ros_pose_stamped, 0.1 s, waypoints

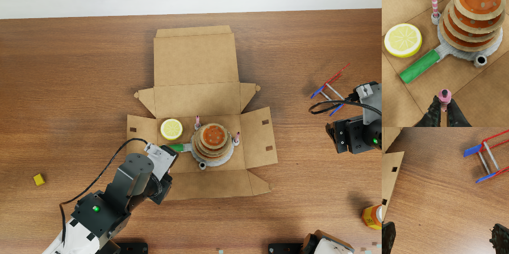R 278 -312 206, 54 16 -83, 26 -96 -2, 82. L 209 101 102, 57 -40 -72, -58 -81 -1, 7. Camera 17 12 867, 36 3 -93, 0 -100 -3
right_pose: {position: {x: 0.2780, y: -0.3115, z: 0.2057}, orientation: {x: -0.948, y: -0.125, z: -0.289, w: 0.047}}
right_gripper: {position: 0.0820}
left_pose: {position: {x: 0.2094, y: 0.1006, z: 0.1024}, orientation: {x: 0.881, y: -0.286, z: 0.359, w: 0.113}}
left_gripper: {position: 0.0072}

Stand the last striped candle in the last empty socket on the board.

right_pose: {position: {x: 0.2769, y: -0.3120, z: 0.2056}, orientation: {x: -0.948, y: -0.127, z: -0.288, w: 0.045}}
right_gripper: {position: 0.0817}
left_pose: {position: {x: 0.2142, y: 0.0877, z: 0.1020}, orientation: {x: 0.876, y: -0.233, z: 0.409, w: 0.102}}
left_gripper: {position: 0.0000}
